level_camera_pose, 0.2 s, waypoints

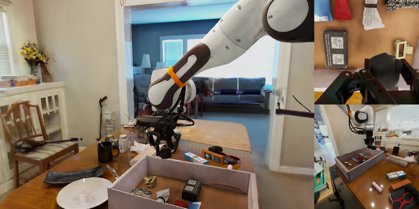R 27 365 810, 2 100 1, -93 1 36, 50. Camera 539, 0 19 98, 100 1 0
R507591452502600501407501536050

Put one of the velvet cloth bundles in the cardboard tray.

R499609455501600500405501531010
